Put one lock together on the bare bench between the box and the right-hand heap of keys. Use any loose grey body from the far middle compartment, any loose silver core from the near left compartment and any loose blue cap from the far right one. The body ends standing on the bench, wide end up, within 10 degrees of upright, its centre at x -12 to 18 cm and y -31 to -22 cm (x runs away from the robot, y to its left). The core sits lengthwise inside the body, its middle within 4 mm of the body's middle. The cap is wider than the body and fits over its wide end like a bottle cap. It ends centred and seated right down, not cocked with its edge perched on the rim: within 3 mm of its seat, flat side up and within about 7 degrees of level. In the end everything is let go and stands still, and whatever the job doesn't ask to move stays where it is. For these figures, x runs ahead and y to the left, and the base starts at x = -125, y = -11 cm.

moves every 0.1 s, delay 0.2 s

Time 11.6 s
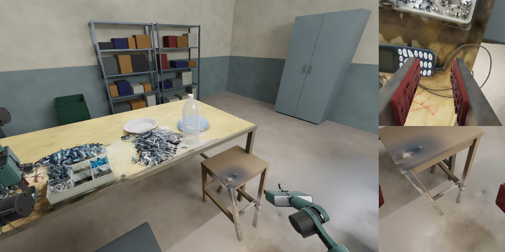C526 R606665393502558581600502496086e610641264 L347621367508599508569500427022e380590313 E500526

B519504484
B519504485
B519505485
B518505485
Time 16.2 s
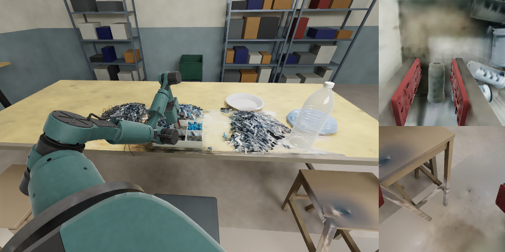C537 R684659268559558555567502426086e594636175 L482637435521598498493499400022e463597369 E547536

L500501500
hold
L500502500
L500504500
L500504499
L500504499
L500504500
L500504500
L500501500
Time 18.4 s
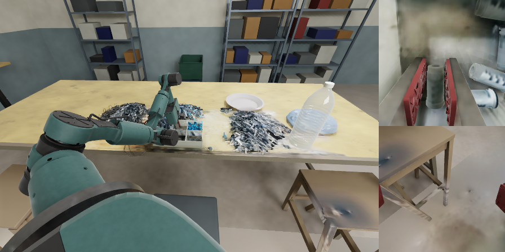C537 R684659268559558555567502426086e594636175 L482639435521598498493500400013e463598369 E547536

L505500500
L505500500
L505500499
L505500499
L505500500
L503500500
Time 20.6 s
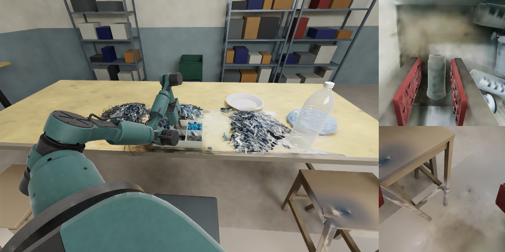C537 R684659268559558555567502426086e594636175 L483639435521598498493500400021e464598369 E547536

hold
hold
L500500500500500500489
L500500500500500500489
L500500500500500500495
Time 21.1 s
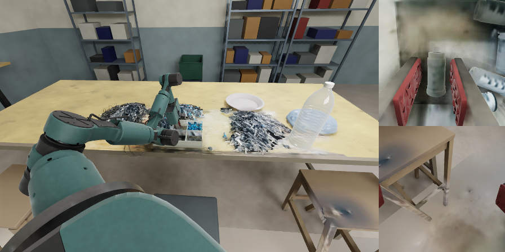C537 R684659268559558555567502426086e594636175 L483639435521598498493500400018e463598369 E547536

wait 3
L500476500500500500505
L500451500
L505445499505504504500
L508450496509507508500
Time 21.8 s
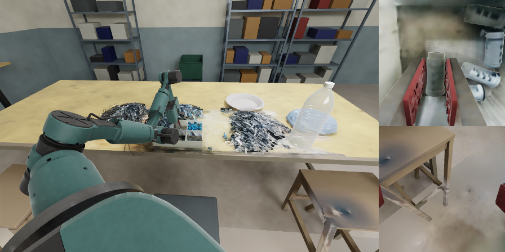C537 R684659268559558555567502426086e594636175 L482633434521598497492499400014e464595370 E547536

L515454490510509509500
L519456487510509510500
L512475492505505506500
L504493498
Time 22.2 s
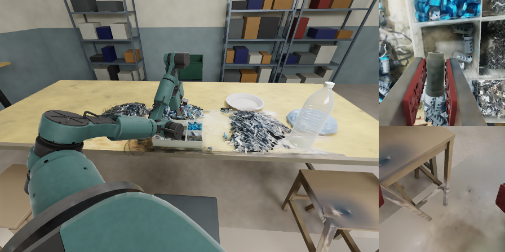C537 R684659268559558555567502426086e594636175 L486612432510599508482509402014e469588371 E547536

hold
hold
hold
L500502500501500501500e500502499
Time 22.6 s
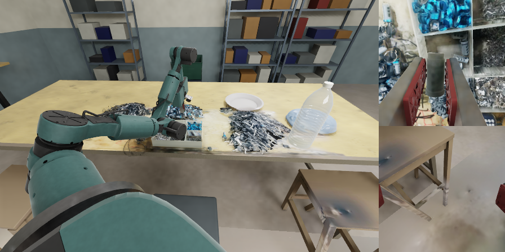C537 R684659268559558555567502426086e594636175 L489608431507599510478511403014e472586371 E547536

L499505501503502505500e501505498
L499509502505504511500e501509496
L500512502507506517500e502512494
L502515502510508521500e503516491
L506515501513510524500e504520488
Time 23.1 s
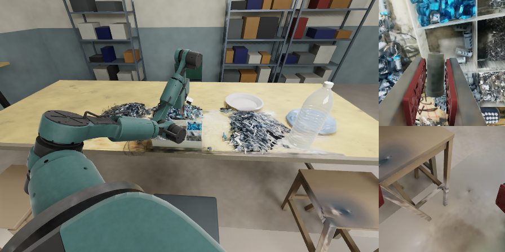C537 R684659268559558555567502426086e594636175 L488610431496599515474514405014e472589370 E547536

L511513500514513526500e504522486
L518512497516516527500e504523485
L526510493517519527500e503525482
L534509487517521525500e503526480
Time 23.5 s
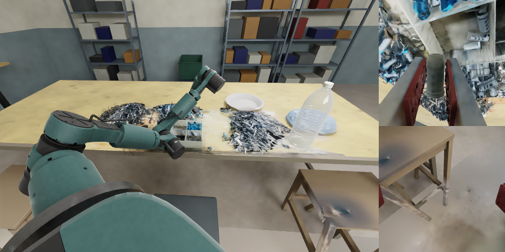C537 R684659268559558555567502426086e594636175 L491615432466586537452518414014e474597365 E547536

L542508480518523523500e503526478
L548508473518524521500e502526476
L551508466517525519500e502524476
L551508460515525516500e500522477
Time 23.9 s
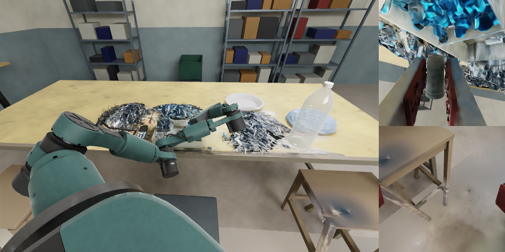C537 R684659268559558555567502426086e594636175 L507618426456557569422514438014e475607357 E547536

L547508456513523512500e500519478
L542507456511520509500e500516480
L534506460509517507500e500513483
L525504469507512505500e500509487
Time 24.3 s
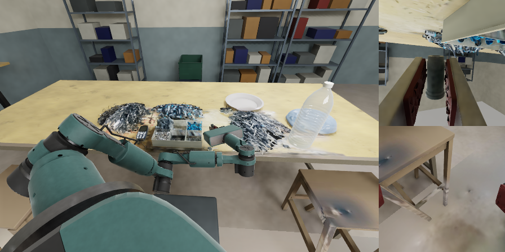C537 R684659268559558555567502426086e594636175 L528621410474532591404504471014e476616348 E547536

L514503481504507503500e500505492
L505501493501503501500e499502497
hold
hold
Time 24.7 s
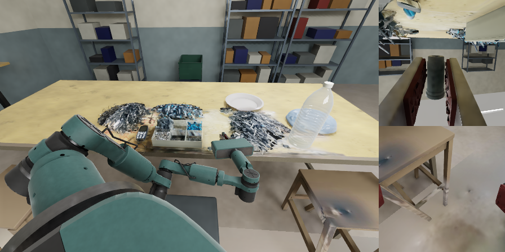C537 R684659268559558555567502426086e594636175 L537623399487523596401499486014e476619343 E547536

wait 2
L500512500e498503496
L500536499501500499500e495509490
L499541498e494510489
L499522499e497505494
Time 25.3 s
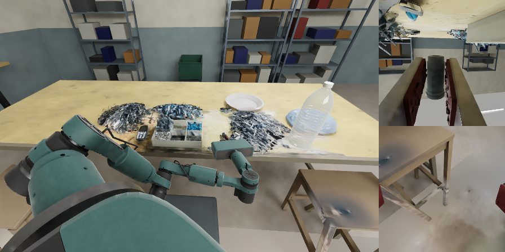C537 R684659268559558555567502426086e594636175 L538626399487522597401501487014e475620342 E547536

L500504500
hold
hold
hold
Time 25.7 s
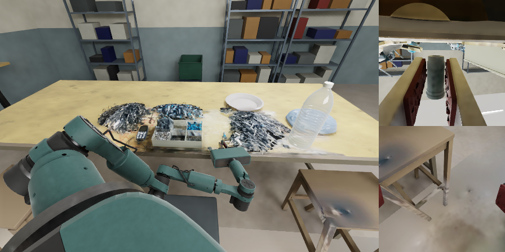C537 R684659268559558555567502426086e594636175 L537635399487522597401500487014e474623339 E547536

L500502500
L500503500
L500503500
L500503500e499506488
L500503500e499508486
L500504499
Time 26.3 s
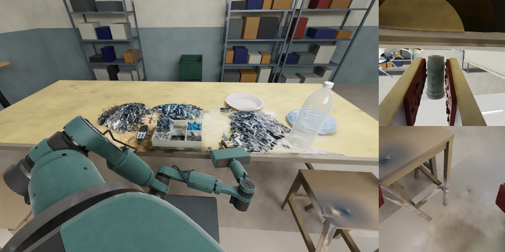C537 R684659268559558555567502426086e594636175 L538635399488522597401501487014e474623339 E547536

L500503499
L500504500
L500503500
L500503500e499504492
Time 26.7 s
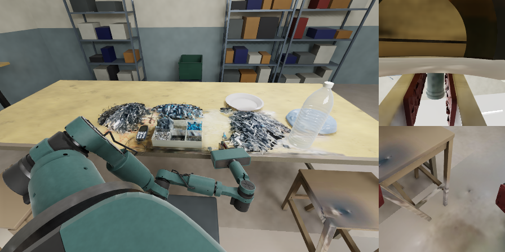C537 R684659268559558555567502426086e594636175 L538637399488522597401501487014e474625335 E547536

L500504500e499504491
L499504499
L500503499
L500500500
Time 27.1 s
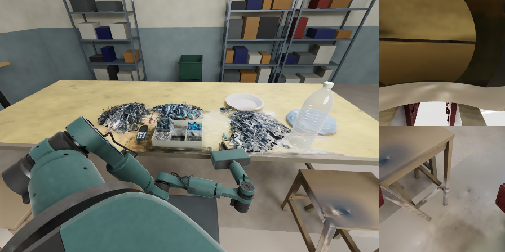C537 R684659268559558555567502426086e594636175 L538638399488522597401501487014e474626333 E547536

L500500500
hold
hold
L500501500500500500514
L500501500500500500511
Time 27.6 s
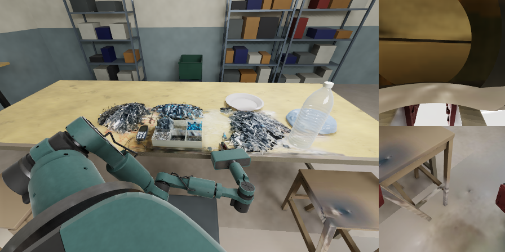C537 R684659268559558555567502426086e594636175 L538638399488521597401501487014e474626333 E547536

hold
hold
hold
hold
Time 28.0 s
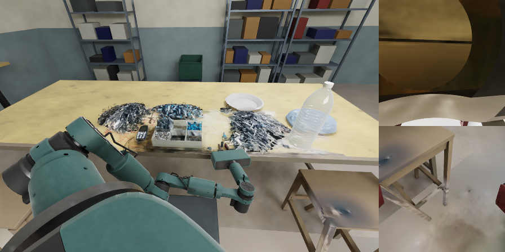C537 R684659268559558555567502426086e594636175 L538638399488521597401501487025e474626333 E547536

hold
L500482500
L500464500
L500453500
L500451501
L500450501500500500485
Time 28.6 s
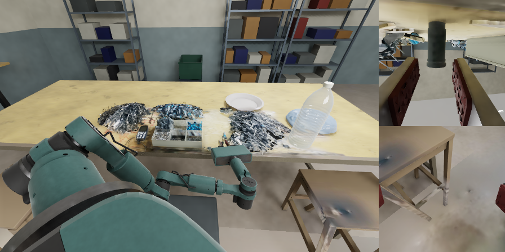C537 R684659268559558555567502426086e594636175 L538630399488523597401500487025e475624335 E547536

L500449500500500500485
L501470500501500499494e508494500
L501491500e503500496
hold
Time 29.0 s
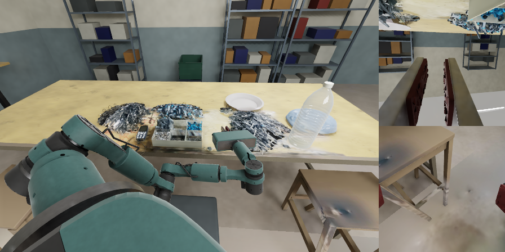C537 R684659268559558555567502426086e594636175 L538610399488522597401501487011e479620339 E547536

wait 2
L499499501500500499500e500500500
L498498503499498497500e501499500
L496496506499496493500e502498500
L493494509499495489500e502498501
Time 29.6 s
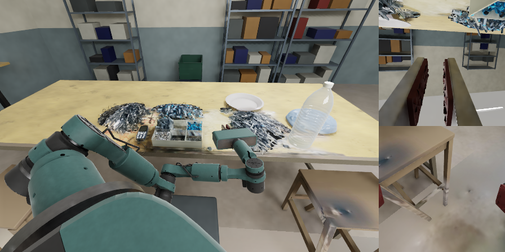C537 R684659268559558555567502426086e594636175 L538609399488522597401501487011e479620338 E547536

L491492512499493486500e502497501
L489491514499491483500e504496501
L487490515499490480500e504496501
L484489517500488477500e504496501
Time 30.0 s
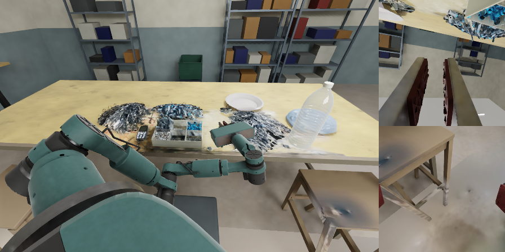C537 R684659268559558555567502426086e594636175 L534606403483526595404519478011e480619338 E547536

L482489518500487475500e505495501
L479489518500485473500e505494501
L477490518500484472500e506493501
L476491518500482471500e507493500
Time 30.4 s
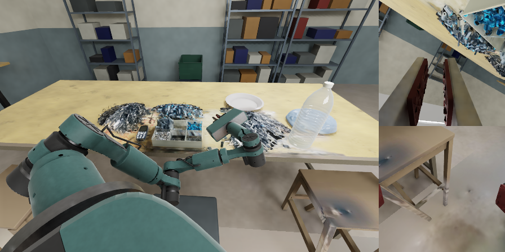C537 R684659268559558555567502426086e594636175 L527602410476533591423550461011e482617339 E547536

L474492518501481469500e508492500
L472493516502480468500e507493499
L470496515502478468500e507492499
L470498513502476468500e508491499
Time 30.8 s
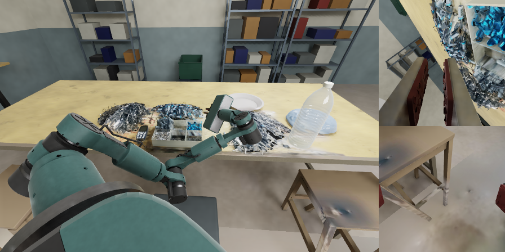C537 R684659268559558555567502426086e594636175 L516599418469544584465577447011e485614339 E547536

L470500511502475468500e508491499
L469503509502475469500e508491498
L469505507502474469500e508492497
L470507504503473470500e508491497
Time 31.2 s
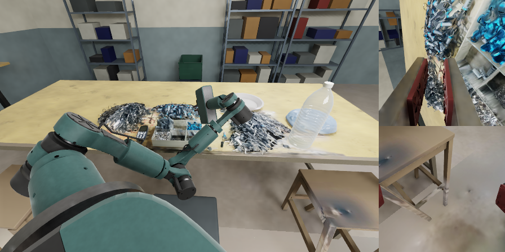C537 R684659268559558555567502426086e594636175 L503599423464557574524582449011e488610338 E547536

L472509502503472472500e508492496
L473512500502472473500e508491496
L474513497502472474500e508491496
L475514495502473476500e507492496
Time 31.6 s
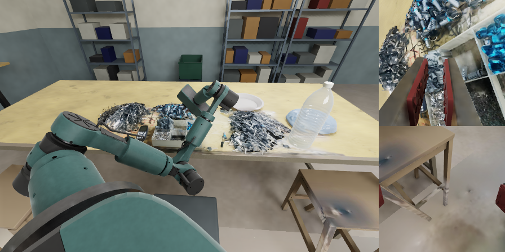C537 R684659268559558555567502426086e594636175 L491603424464569562574562474011e492607337 E547536

L478514493501473477500e507492496
L480515492501473479500e507491496
L482515491501474481500e507492496
L484516489500476483500e506493496
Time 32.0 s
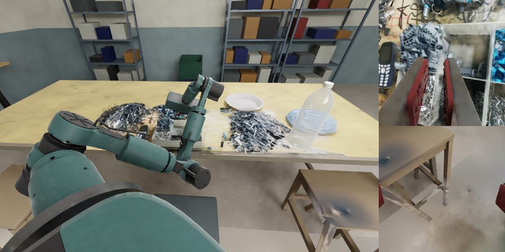C537 R684659268559558555567502426086e594636175 L482608422466579552593535507011e494604335 E547536

L486515489500478485500e506493496
L488514489499479487500e506493496
L490512490499481489500e505493497
L492510491500483490500e504495497
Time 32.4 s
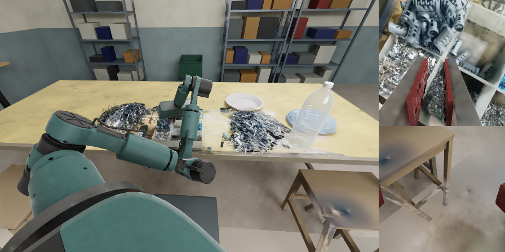C537 R684659268559558555567502426086e594636175 L474616417472587539589509545011e497601333 E547536

L493509492500486492500e503496497
L495508493499489494500e503497498
L496505495499492496500e502497499
L498503497500496498500e501499499
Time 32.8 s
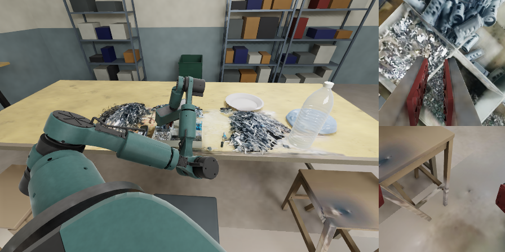C537 R684659268559558555567502426086e594636175 L471620413475591533576498564011e499599332 E547536

Le500500499
hold
hold
hold
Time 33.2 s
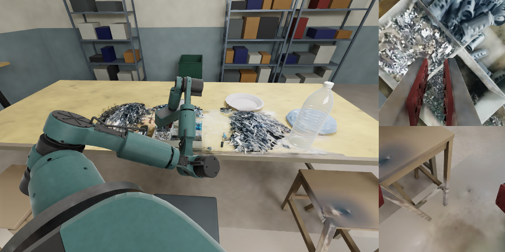C537 R684659268559558555567502426086e594636175 L471621412476592531573496568011e499598332 E547536

hold
L496507503e497504501
L490521506e492511500
L489524506500499501500e492513499
L494513503e495507500
L498503501
hold
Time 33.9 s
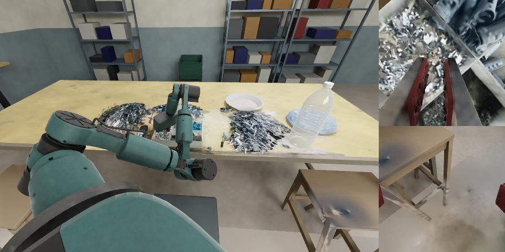C537 R684659268559558555567502426086e594636175 L468628413475592531572496569011e497602331 E547536

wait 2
L500502500
L500503501
L500503501
L500503501
L500504501
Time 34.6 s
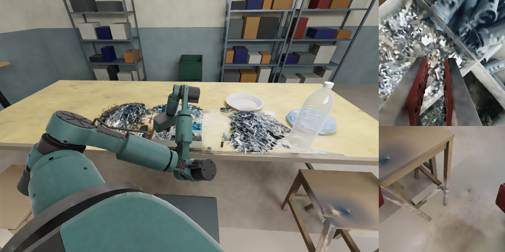C537 R684659268559558555567502426086e594636175 L468629414475592531572496569011e497602331 E547536

L500503501
L500503501
L500504502
L499503501
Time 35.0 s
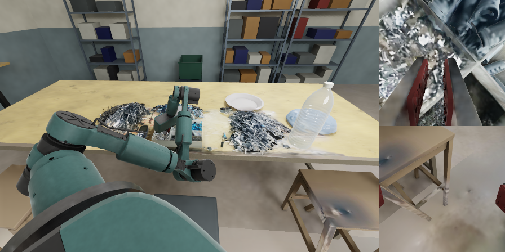C537 R684659268559558555567502426086e594636175 L468630414475592531572496569011e496603331 E547536

L499503501
L500504502
L500503501
hold
